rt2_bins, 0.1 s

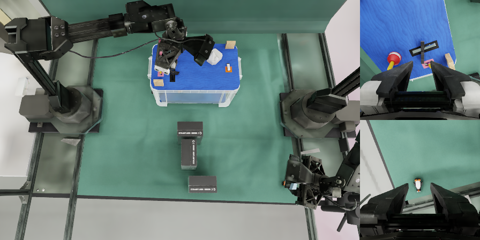R -263 -337 87, 6 23 -97, 96 -27 0, 40. L 96 67 227, 0 0 -100, -94 34 0, 30. Camera -302 24 873, 30 2 -95, 2 -100 -1

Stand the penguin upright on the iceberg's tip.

0 127 126 127 129 128 129 119 128 128 128 128 128 128 153
